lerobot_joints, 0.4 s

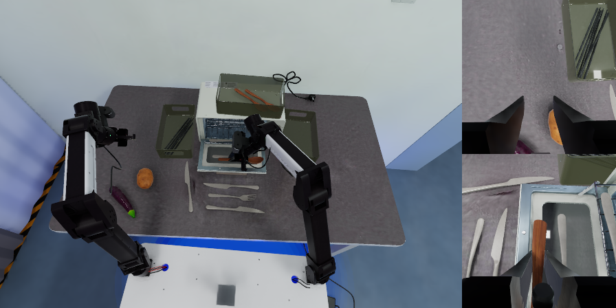R joints 27 129 110 -55 -34 -59, 402 9 95, -4 61 -79, 100 2 -4, 14. L joints 20 98 96 -61 10 19, 398 418 205, 47 -1 -88, 0 -100 0, 34. Camera -90 8 939, 52 0 -85, 4 -100 2
{"right_j1.pos": 27.5, "right_j2.pos": 128.8, "right_j3.pos": 110.3, "right_j4.pos": -54.6, "right_j5.pos": -33.6, "right_j6.pos": -58.8, "right_grip.pos": 16, "left_j1.pos": 20.3, "left_j2.pos": 98.4, "left_j3.pos": 96.3, "left_j4.pos": -60.7, "left_j5.pos": 9.7, "left_j6.pos": 18.5, "left_grip.pos": 39}

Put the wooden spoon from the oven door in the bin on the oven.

{"right_j1.pos": 27.3, "right_j2.pos": 128.2, "right_j3.pos": 110.7, "right_j4.pos": -53.5, "right_j5.pos": -35.4, "right_j6.pos": -59.1, "right_grip.pos": 0, "left_j1.pos": 20.3, "left_j2.pos": 98.4, "left_j3.pos": 96.3, "left_j4.pos": -60.7, "left_j5.pos": 9.7, "left_j6.pos": 18.5, "left_grip.pos": 40}
